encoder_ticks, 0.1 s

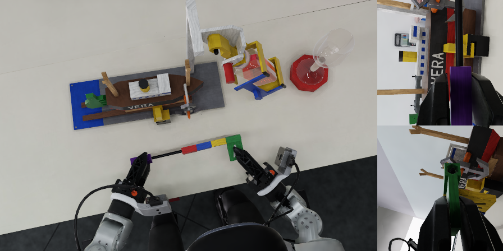R joints 23 -5 -7 -20 77 37 35, 211 -81 104, 82 53 20, 27 -4 -96, 7. L joints 12 73 -30 -42 32 15 13, 232 116 102, 81 -51 -28, -36 -5 -93, 15. Camera 142 39 844, 19 -4 -98, -19 -98 0
2309,1990,1971,1815,2928,2471,2448,7,2182,2876,1705,1570,2408,2220,2199,15

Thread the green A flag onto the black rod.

2314,2007,1990,1808,2911,2464,2442,0,2182,2876,1705,1570,2408,2220,2199,0
